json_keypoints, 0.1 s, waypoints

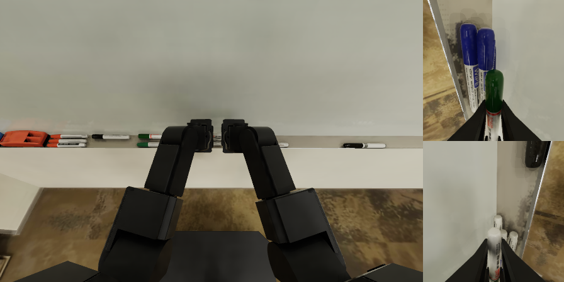R 558 -33 66, 55 9 -83, -83 0 -55, 16. L 563 45 59, 54 -15 -83, 84 1 55, 17. Base. Camera 218 26 622, 50 0 -87, 0 -100 0
{"right": {"points": [492.2, -43.8, 165.8, 573.5, -33.4, 76.2, 543.2, -33.4, 56.1]}, "left": {"points": [498.3, 62.9, 157.7, 579.0, 44.9, 68.8, 547.7, 44.5, 48.3]}, "base": [0.0, 0.0, 0.000]}

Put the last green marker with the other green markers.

{"right": {"points": [490.3, -42.8, 164.9, 570.0, -31.4, 74.5, 544.0, -31.5, 57.1]}, "left": {"points": [497.2, 60.9, 157.4, 575.6, 42.9, 67.0, 550.7, 42.4, 50.5]}}
